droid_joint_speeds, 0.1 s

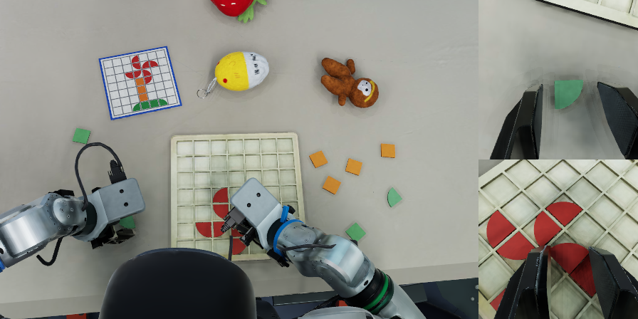R joints -10 -43 20 -49 50 70 -10, 217 -91 24, 56 41 -72, 66 -75 8, 33. L joints -40 81 -50 -37 -49 48 -19, 221 95 23, 16 -45 -88, -97 -26 -4, 44. Camera 1 1 850, 34 -11 -93, -11 -99 7

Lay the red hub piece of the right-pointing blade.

[-0.01, -0.01, 0.02, 0.02, -0.01, -0.02, 0.00, 0.65, 0.00, 0.00, 0.00, 0.00, 0.00, 0.00, 0.00, 0.47]
